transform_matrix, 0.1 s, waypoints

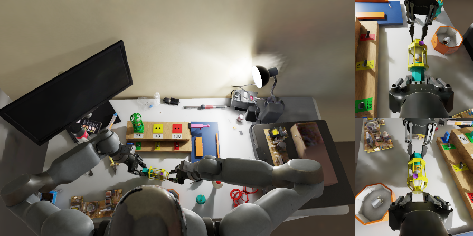R 292 -34 32, 11 56 -82, 98 -21 0, 28. L 315 83 32, -20 -48 -85, -97 19 12, 34. Camera -20 -39 1305, 44 -3 -90, -2 -100 2
right matrix: 0.173 0.978 0.115 0.292 0.802 -0.207 0.560 -0.034 0.572 -0.004 -0.820 0.032; gripper: 0.028
left matrix: -0.110 -0.974 -0.197 0.315 -0.853 0.194 -0.484 0.083 0.509 0.115 -0.853 0.032; gripper: 0.034

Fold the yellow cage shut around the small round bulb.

right matrix: 0.167 0.978 0.124 0.293 0.800 -0.208 0.563 -0.031 0.576 0.005 -0.817 0.034; gripper: 0.073
left matrix: -0.110 -0.974 -0.199 0.314 -0.850 0.196 -0.489 0.081 0.515 0.115 -0.849 0.033; gripper: 0.000
